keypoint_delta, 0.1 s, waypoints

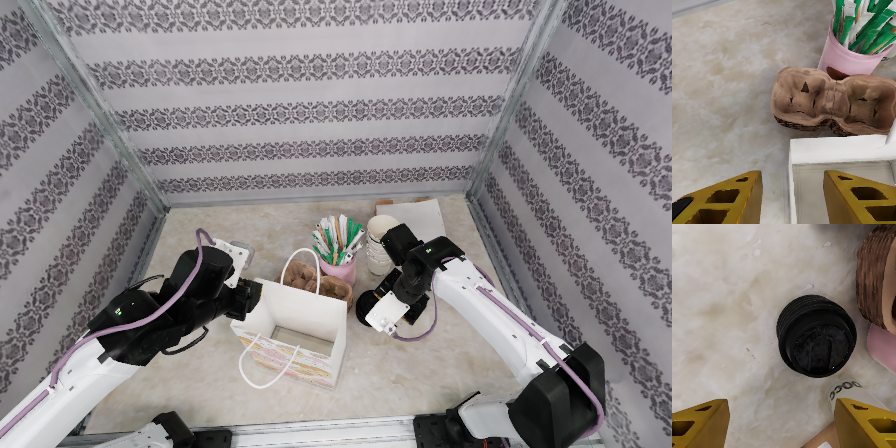R 123 684 313, -16 98 9, -74 -18 65, 52. L -191 560 302, 21 72 66, 95 0 -31, 31. Camera 849, -1 77 63, 100 2 0

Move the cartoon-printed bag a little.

R500500500496500503504500498 L499517499494500504502500500
